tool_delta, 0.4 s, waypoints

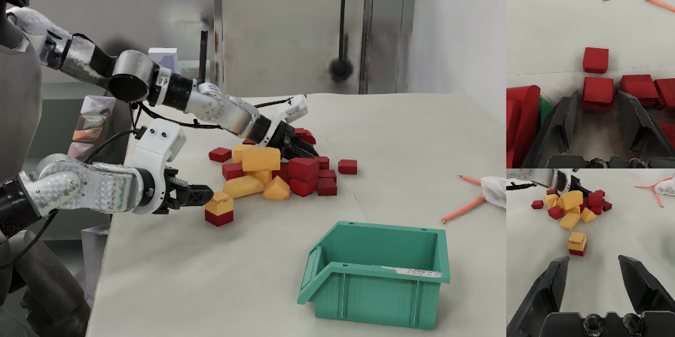R -87 420 902, 53 38 76, 81 1 -58, 51. L 112 495 1195, 86 52 -2, -2 0 -100, 41. Camera 516, 0 39 92, 100 0 0

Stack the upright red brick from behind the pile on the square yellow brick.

R500500500500500500501 L509501495500500500459
